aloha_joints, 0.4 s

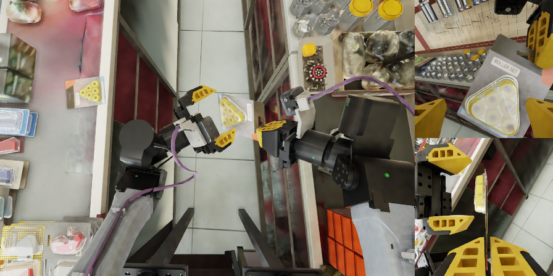R joints -6 95 77 -47 -50 -18, 382 -95 211, 36 73 -59, 51 -68 -53, 2. L joints -8 101 50 41 51 24, 423 -11 205, 50 -86 -11, -85 -46 -27, 82. Camera 306 -2 697, 13 4 -99, 1 -100 -4
[-0.144, 1.766, 0.869, 0.718, 0.887, 0.411, 0.89, -0.109, 1.658, 1.345, -0.821, -0.869, -0.307, 0.02]

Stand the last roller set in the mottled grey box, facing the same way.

[0.032, 1.603, 0.834, 0.295, 0.705, 0.162, 0.90, -0.322, 1.609, 1.529, -1.180, -0.535, -0.339, 0.00]
